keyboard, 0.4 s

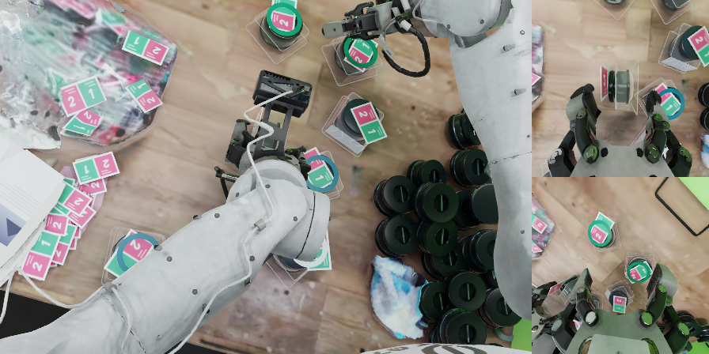R 346 750 472, -31 90 32, 87 13 47, 102. L 233 805 287, 19 77 61, 98 -8 -20, 81. Camera 861, 26 92 28, 96 -27 0

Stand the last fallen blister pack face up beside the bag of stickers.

R> a21 r21 w3 k1 q2 j2 L> d1 f5 w3 x1
